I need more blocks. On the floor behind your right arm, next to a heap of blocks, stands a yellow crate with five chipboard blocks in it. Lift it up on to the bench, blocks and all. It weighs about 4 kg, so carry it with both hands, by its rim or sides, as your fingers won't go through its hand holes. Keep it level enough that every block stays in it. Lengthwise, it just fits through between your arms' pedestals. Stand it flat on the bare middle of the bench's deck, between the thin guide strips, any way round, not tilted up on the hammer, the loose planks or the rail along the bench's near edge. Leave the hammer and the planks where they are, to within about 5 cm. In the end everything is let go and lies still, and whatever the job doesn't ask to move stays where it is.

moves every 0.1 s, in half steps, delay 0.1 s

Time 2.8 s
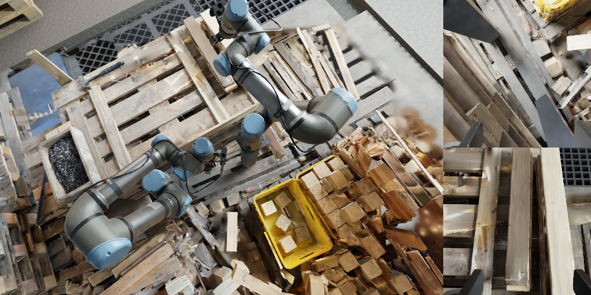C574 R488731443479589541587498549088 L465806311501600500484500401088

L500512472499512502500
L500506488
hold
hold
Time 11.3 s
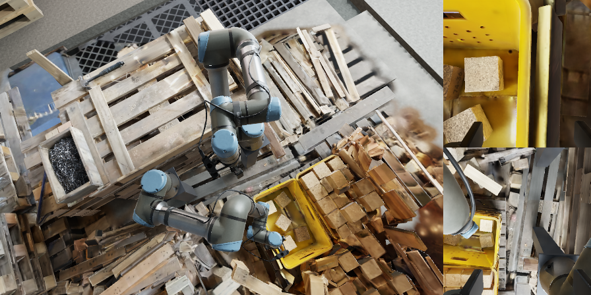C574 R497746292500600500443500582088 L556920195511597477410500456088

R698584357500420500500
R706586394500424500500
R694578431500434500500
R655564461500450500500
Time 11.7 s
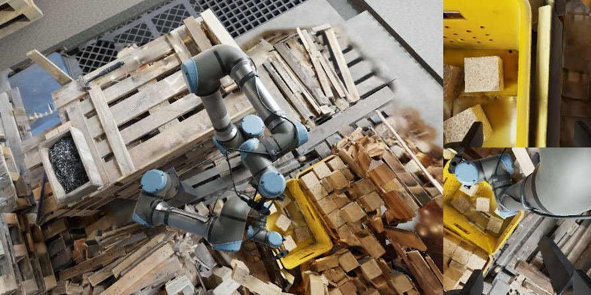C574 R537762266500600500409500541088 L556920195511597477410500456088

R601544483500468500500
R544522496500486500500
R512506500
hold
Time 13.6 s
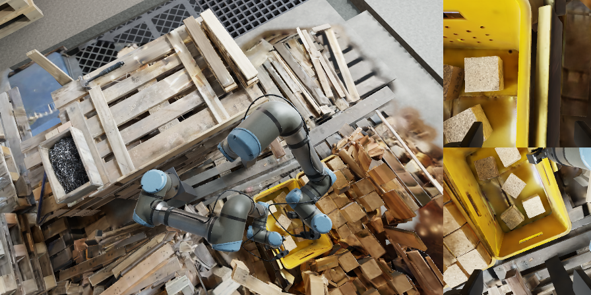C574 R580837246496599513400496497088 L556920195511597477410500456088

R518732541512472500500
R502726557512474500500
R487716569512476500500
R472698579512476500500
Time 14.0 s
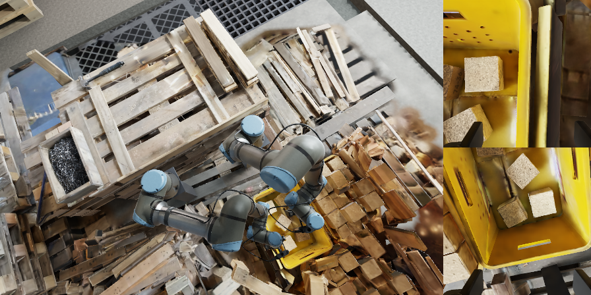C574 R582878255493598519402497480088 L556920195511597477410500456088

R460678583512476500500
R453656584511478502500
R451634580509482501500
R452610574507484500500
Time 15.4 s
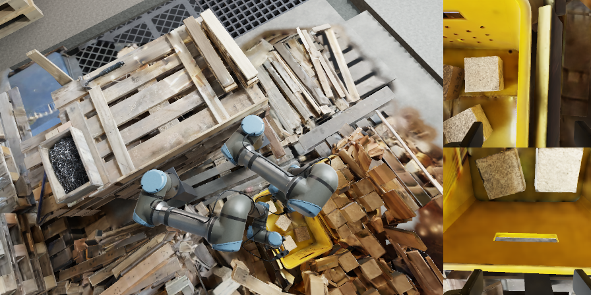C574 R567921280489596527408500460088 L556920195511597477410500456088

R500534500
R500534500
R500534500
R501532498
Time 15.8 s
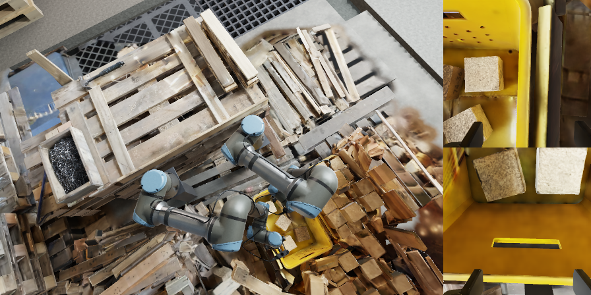C574 R567927280489596527408500460088 L556920195511597477410500456088

R501532498
R501520498
R500522500
R499524502
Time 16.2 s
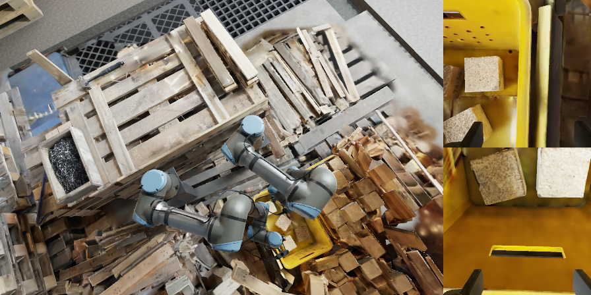C574 R567932279489596527408500460088 L556920195511597477410500456088

R499534502
R499532502
R501534503
R501532503
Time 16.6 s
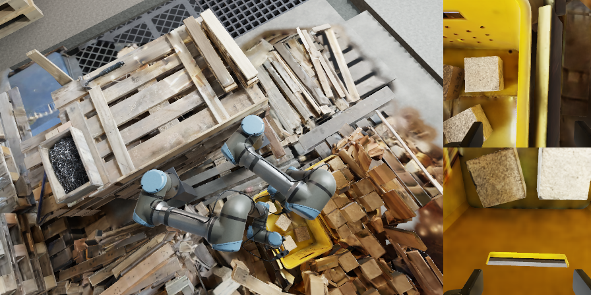C574 R567937280489596527408500460088 L556920195511597477410500456088

R499532502
R499518502
R495508509
R494500515
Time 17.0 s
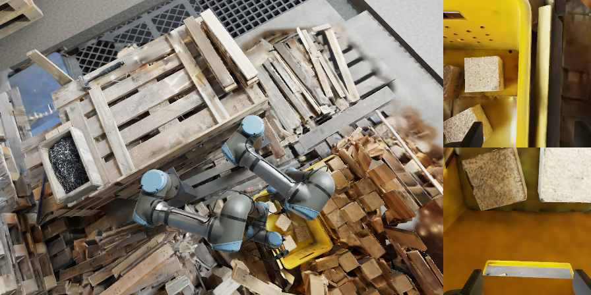C574 R567942280489596527408500460088 L556920195511597477410500456088

R492500518
R494500515
R495500513
R495500513
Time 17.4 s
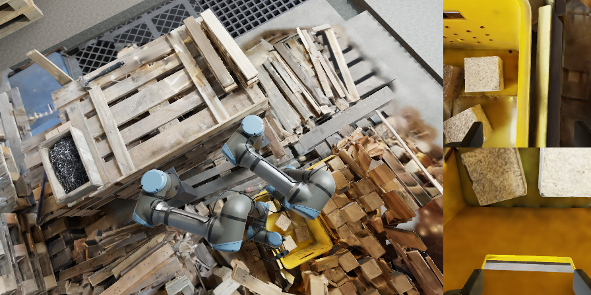C574 R566942283489596527408500460088 L556920195511597477410500456088

R494500515
R494500515
R492500514
R493500512
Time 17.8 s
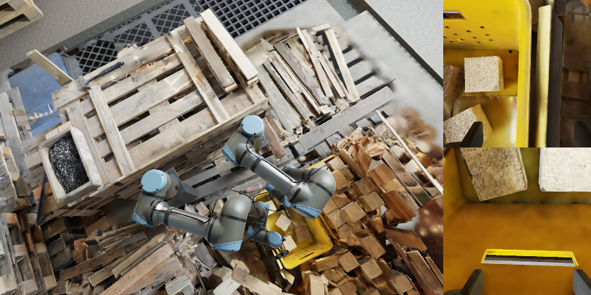C574 R565942285489596527408500460088 L556920195511597477410500456088

R494500510
R496498511
R494498510
R493498512
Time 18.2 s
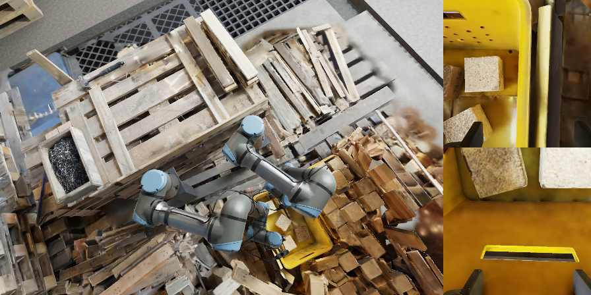C574 R564941286489596526408501460088 L556920195511597477410500456088

R491500511
R490500513
R490500513
R490500513
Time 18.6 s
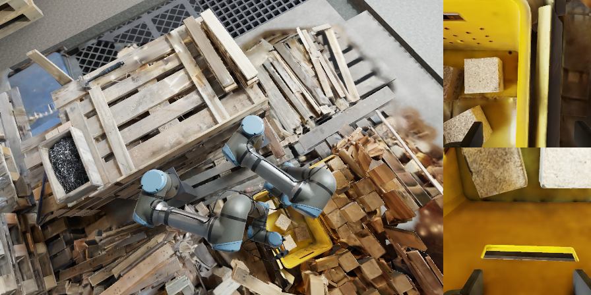C574 R564941287489596526408501460088 L556920195511597477410500456088

R491500511
R491502511
R491502511
R491500511
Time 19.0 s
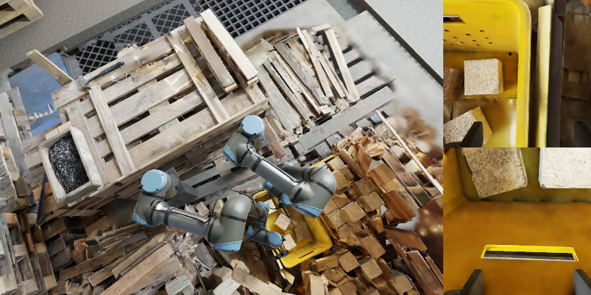C574 R563941288490596526408501460088 L556920195511597477410500456088

R491500511
R490500513
R491500511
R490500513
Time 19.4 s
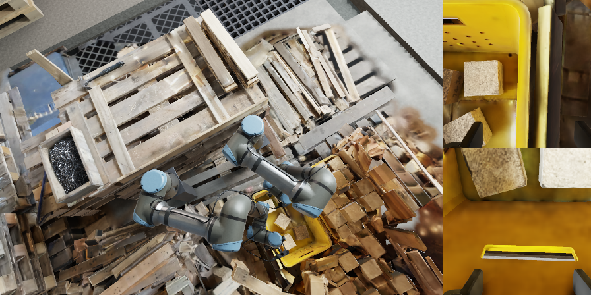C574 R563941289489596526408501460088 L556920195511597477410500456088

R491500511
R492500509
R493500508
R494500506
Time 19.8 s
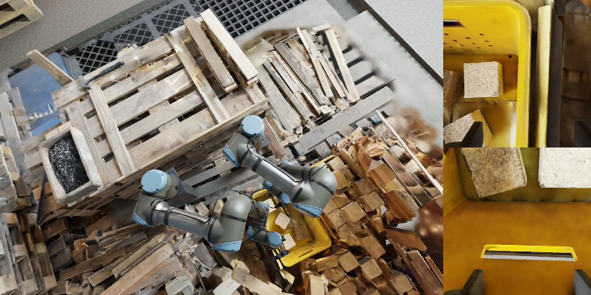C574 R562941290489596526408501460088 L556920195511597477410500456088

R494500506
R494500506
R493500508
R493500508
R494500506
R494500506
R494500506
R494500506
R494500506
R494500506
R494500506
R489500514501498503500
R486500524
R481498533
R478498533
R477498535
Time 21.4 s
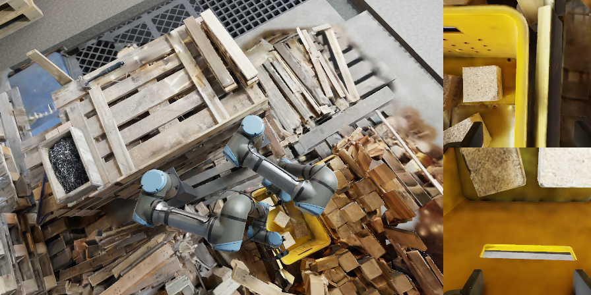C574 R561941293489596526409500459088 L556920195511597477410500456088

R479498536503498502500
R480498534
R480496534
R484498523
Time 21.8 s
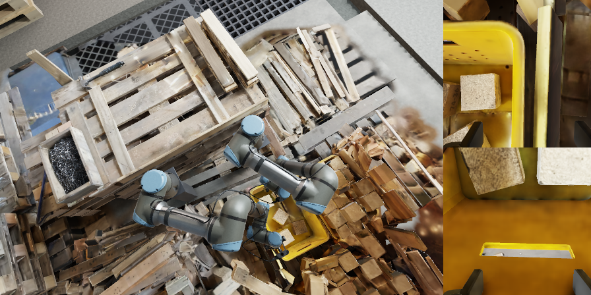C574 R558940299488596526409500458088 L556920195511597477410500456088

R483498525
R485498526500498500500
R479498536
R477498535
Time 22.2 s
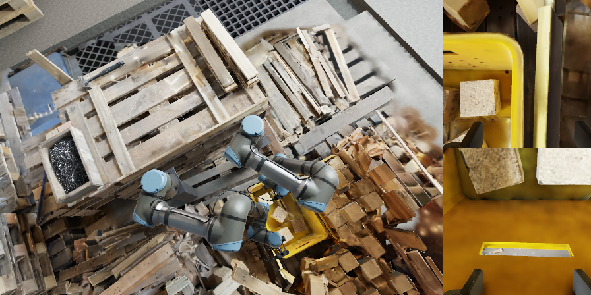C574 R556940302488596526409500458088 L556920195511597477410500456088

R478498533
R480496530
R484496528501498503500
R485498521
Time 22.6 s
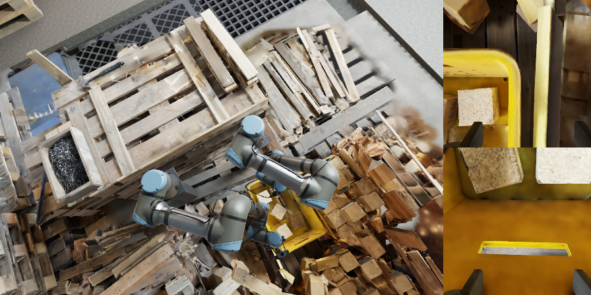C574 R553939308488596526409500457088 L556920195511597477410500456088

R491488511
R495476501
R499466497
R502466492
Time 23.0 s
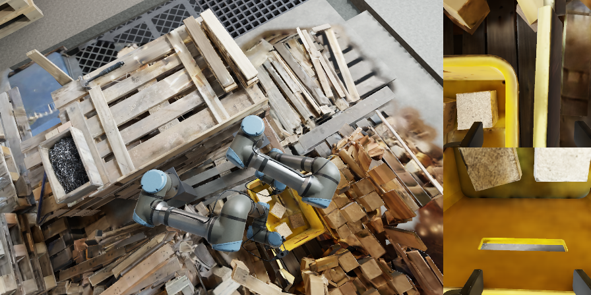C574 R552936309487596526410500457088 L556920195511597477410500456088

R505468491
R503468490
R503468490
R502472492
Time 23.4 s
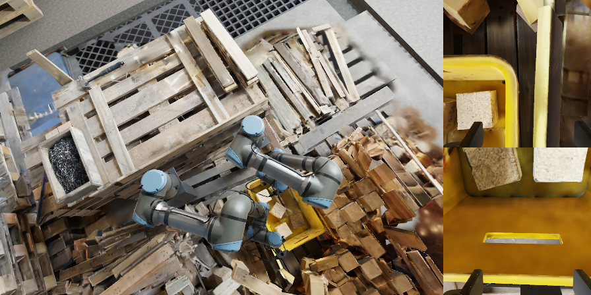C574 R553930308487596526410500457088 L556920195511597477410500456088

R513482498
R523490504
R533492508498500499500
R534492509
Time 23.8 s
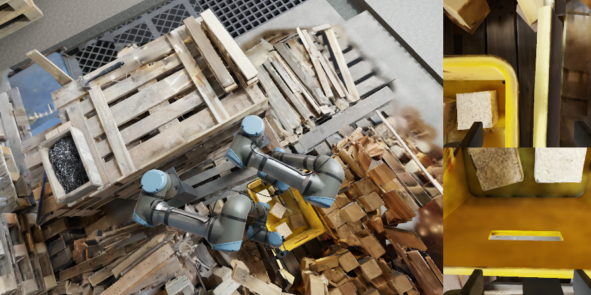C574 R556928308487596526410499457088 L556920195511597477410500456088

R533492508497500498500
R532492509
R533492508497500498500
R525494505
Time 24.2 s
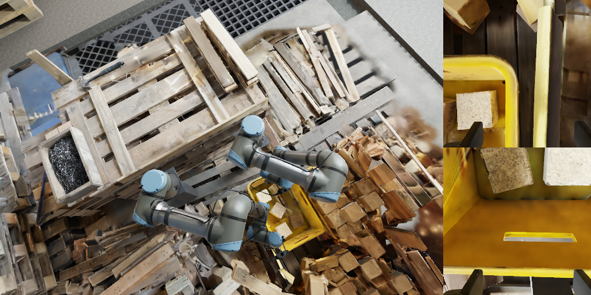C574 R561927310488596524410500457088 L556920195511597477410500456088

R525494505
R525494508498500499500
R532492509
R533494508497500498500
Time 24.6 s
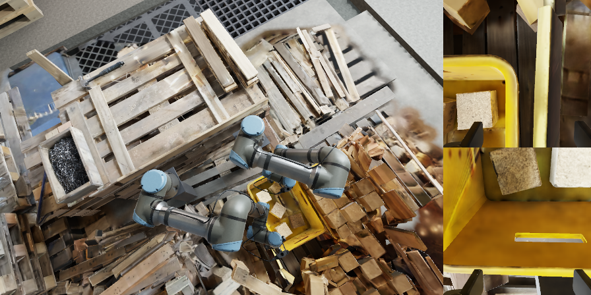C574 R565926311488596523410500457088 L556920195511597477410500456088

R535492507
R534492509497500498500
R535492507
R523496504
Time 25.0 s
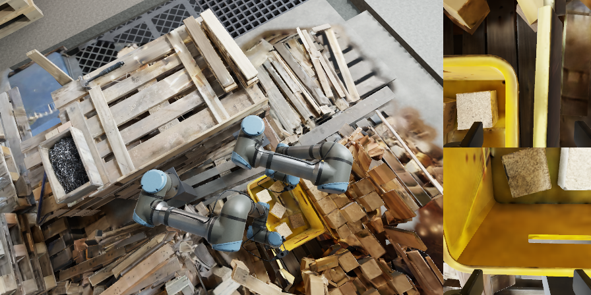C574 R571925312489597522410500457088 L556920195511597477410500456088

R525494505497500498500
R526494506
R534492509
R533492508498500499500
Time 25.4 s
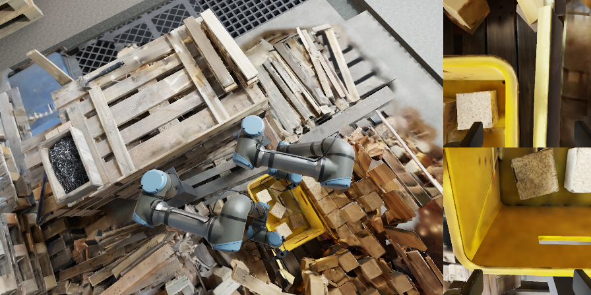C574 R576924314490597520410500457088 L556920195511597477410500456088

R534492509
R533492508497500498500
R531494507
R524494507
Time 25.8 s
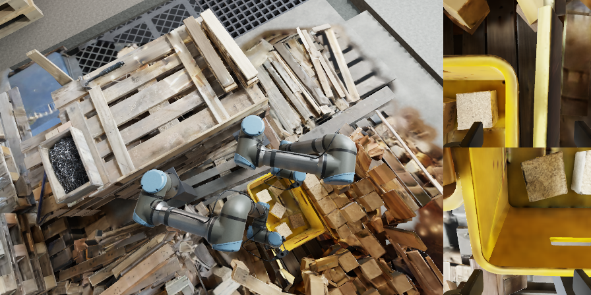C574 R582923316491598519410500457088 L556920195511597477410500456088

R522494506
R520494505498500499500
R523496504
R521496503497500498500
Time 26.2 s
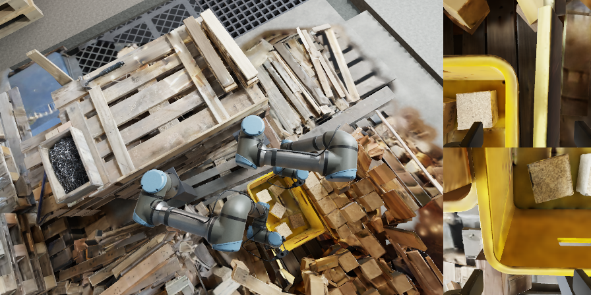C574 R585922317491598518410500457088 L556920195511597477410500456088

R521496503
R517496503
R514496504
R514496504
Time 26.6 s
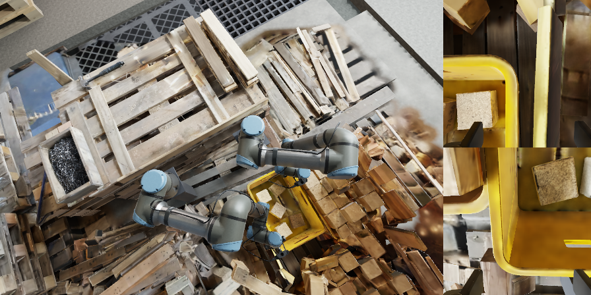C574 R588921317491598517410500457088 L556920195511597477410500456088

R514496504
R513496501
R511498502
R511498502498500499500
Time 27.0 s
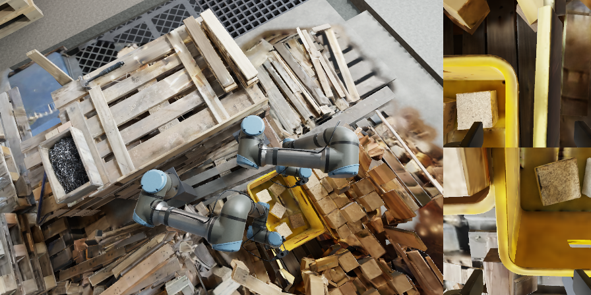C574 R590921318491598517410500457088 L556920195511597477410500456088

R510498503
R509496501
R509496501
R507498500
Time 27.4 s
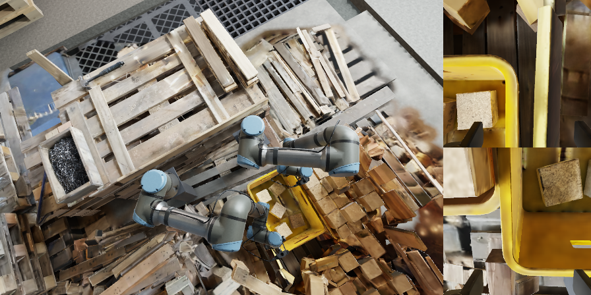C574 R591921318492598517410500457088 L556920195511597477410500456088

R509498501
R506498501
R508498502
R508498502
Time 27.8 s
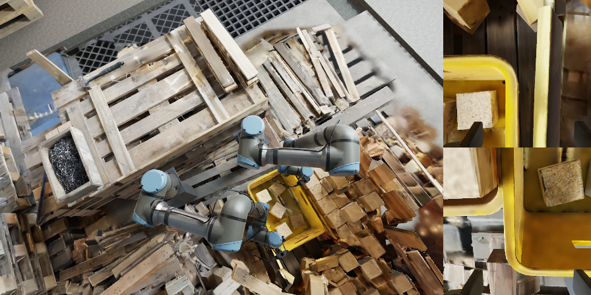C574 R592921319492598517410500457088 L556920195511597477410500456088

R509498501498500499500
R509498501
R507498500
R507498500
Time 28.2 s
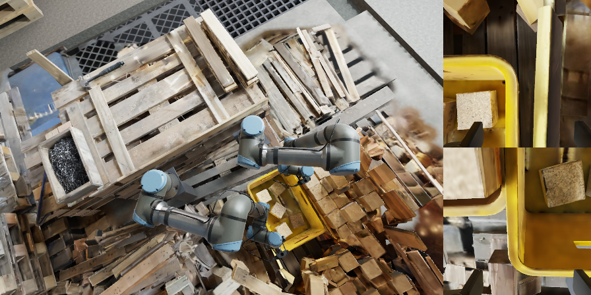C574 R593920319492598516410500457088 L556920195511597477410500456088

R504498500
R504498500
hold
hold
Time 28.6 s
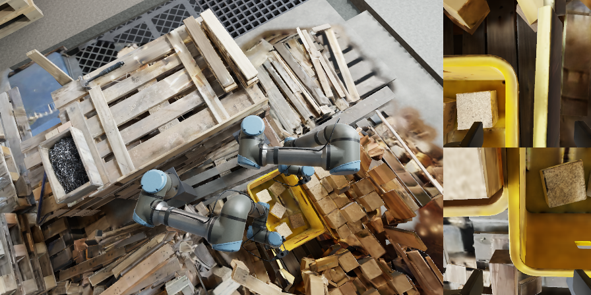C574 R593920319492598516410500457088 L556920195511597477410500456088

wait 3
R504512500500500500460 L507506504500500500460
R506522501500500500460 L514512508500500500460
R509532501500500500460 L521516512500502500460
R508532502500500500467 L518518513502502501460
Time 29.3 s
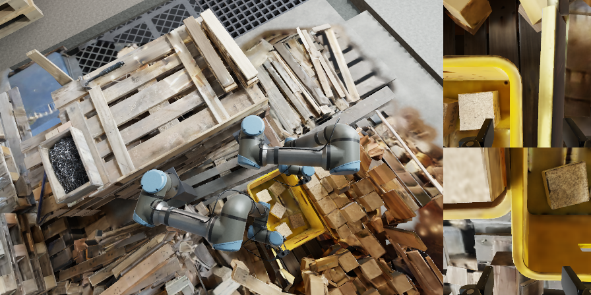C574 R594922319492598516410500457061 L558921196512597477410500456062

R508534502500500500483 L520518514502502501473
R506528501500500500489 L513516513500500500480
R502528501 L507520509500500500492
R502528501 L499524502
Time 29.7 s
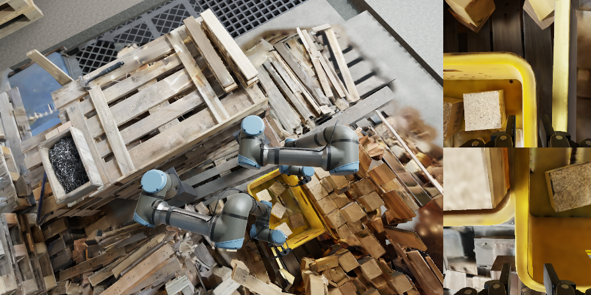C574 R596928319492598516410500457036 L561924198511597477410500457027

R499532502 L500530500
R500530500 L498528499
R498528499 L498524499
R498524499 L497522501
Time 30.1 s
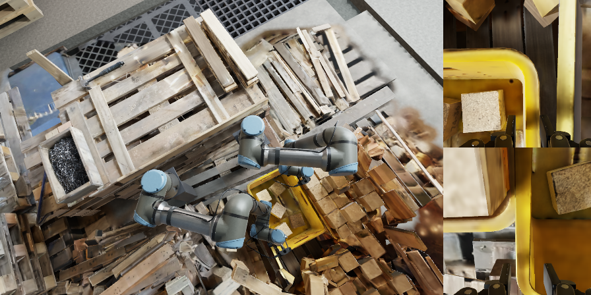C574 R596933319492598516410500457036 L561928198511597477410500457027

R498520499 L497520501
R498518499 L499518502
R500518500 L500518500
R500518500 L500518500
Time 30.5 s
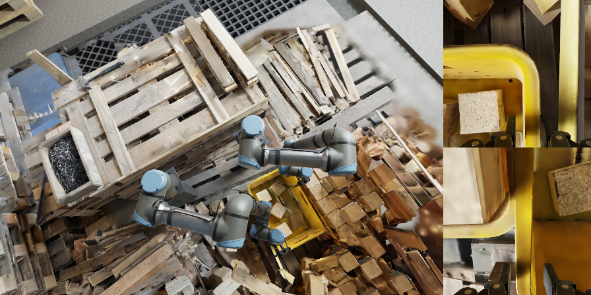C574 R596936319492598516410500457036 L561931198511597477410500457027

R498516499 L497516501
R498514499 L497514501
R498514499 L500514500
R500512500 L500514500
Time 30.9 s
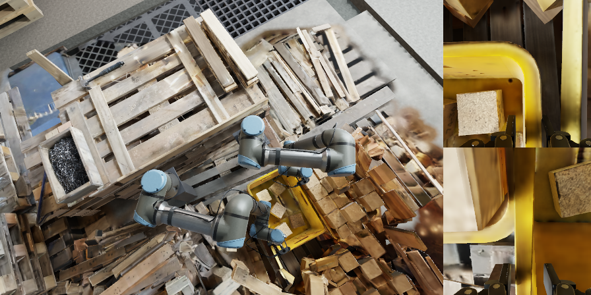C574 R596939319492598516410500457036 L561934198511597477410500457027

R498512499 L497512501
R498510499 L497510501
R498510499 L500510500
R498508499 L500510500
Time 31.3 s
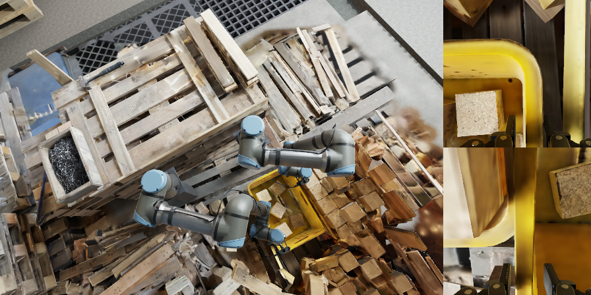C574 R596940319492598516410500457036 L561935198511597477410500457027

R498508499 L497510501
R498508499 L497510501
R498508499 L497508501
R498508499 L497508501
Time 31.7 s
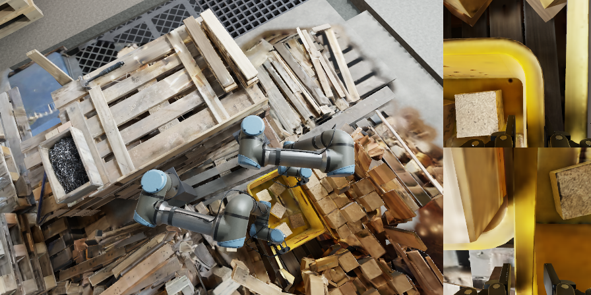C574 R596941319492598516410500457036 L561936198511597477410500457027

R498508499 L497508501
R500508500 L497510501
R500506500 L500508500
R498506499 L500508500
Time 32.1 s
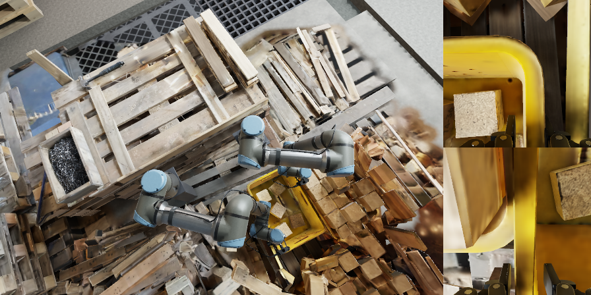C574 R596942319492598516410500457036 L561937198511597477410500457027

R497508501 L500508500
R497508501 L497510501
R498506499 L497506501
L497504501
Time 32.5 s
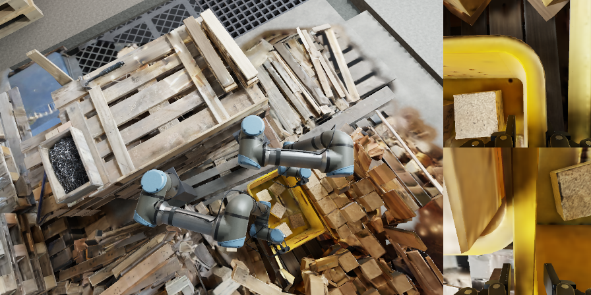C574 R596943319492598516410500457036 L561938198511597477410500457027

hold
hold
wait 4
R502500501500500500480 L498502499500500500490
R502500501500500500480 L497502498500500500490
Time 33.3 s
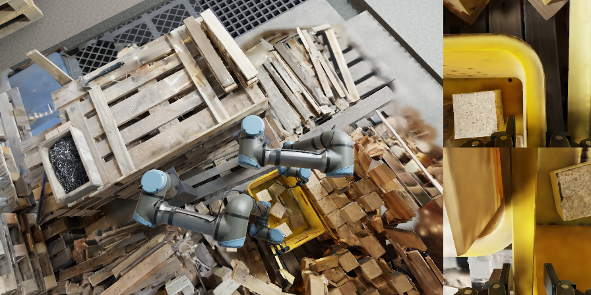C574 R596944319492598516410500457035 L561938198511597477410500457026

R502500501500500500464 L497500498499500502474
R502500501500500500481 L497500501499500502483
R500500500500500500484 L498500499500500500485
R501494503500500500490 L500498500500500500491
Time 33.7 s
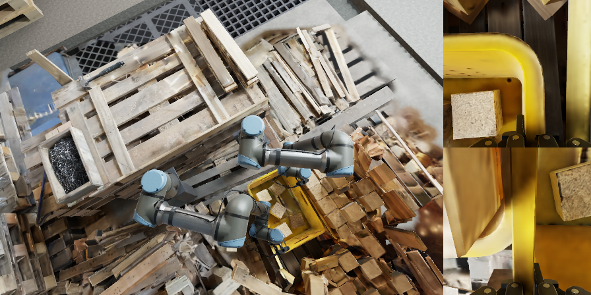C574 R596943319492598516410500457010 L560939198511597477410500457010

R503496502500500500490 L502498501500500500491
R502494501500500500490 L500498500500500500491
R504496500
R506496501
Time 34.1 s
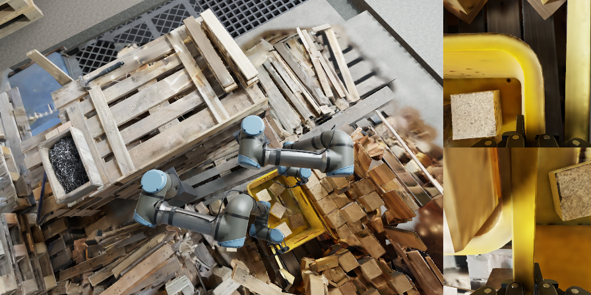C574 R595943319492598516410499457010 L560939198511597477410500457010

R506496501
R506496501
R504486500 L501486498
R500474500 L499474497
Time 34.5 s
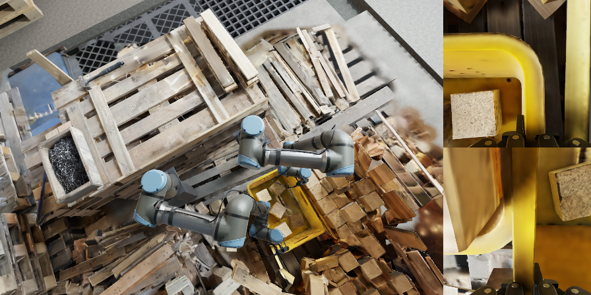C574 R596943319492598516410499457010 L560939198511597477410500457010

R498466499 L500464496
R497466498 L503460495
R499468497 L503460495
R497466498 L503460495
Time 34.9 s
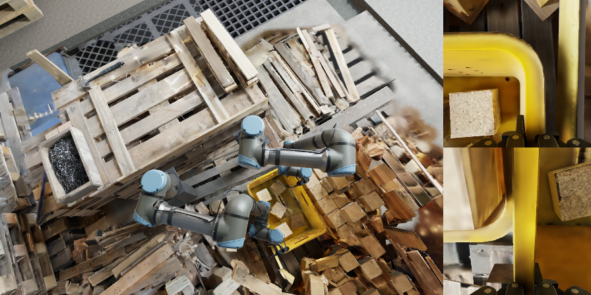C574 R595937319492598516410500457010 L559933198510597477410500457010

R497468498 L504462493
R497472498 L504466493
R497474498 L503466495
R497470498 L503464495
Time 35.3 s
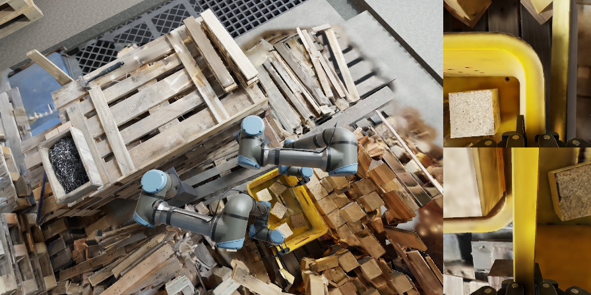C574 R595931319492598516410500457010 L559928198510597477410500457010

R497466498 L503462495
R498466499 L503460495
R497468498 L503462495
R497468498 L503460495
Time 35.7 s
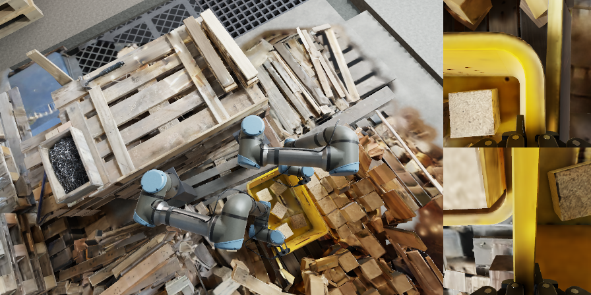C574 R595926319492598516410500457010 L558922198510597477410500457010

R497468498 L503460495
R498472499 L503466495
R498472499 L505466496
R500472500 L505466496
